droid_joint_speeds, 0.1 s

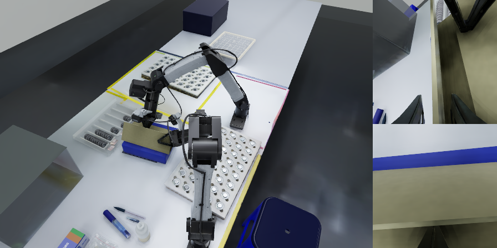R joints 33 122 99 -45 -29 -49, 370 0 97, 1 58 -81, 100 -4 -2, 0. L joints -71 116 72 -40 -71 -39, 272 40 111, 91 28 -32, 0 -75 -66, 26. Camera -51 599 888, 24 -64 -73, -93 -35 0

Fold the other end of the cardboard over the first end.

[-0.02, -0.20, 0.18, 0.14, -0.20, 0.01, 1.00, -0.40, -0.12, 0.22, -0.87, 0.23, -0.75, 0.73]
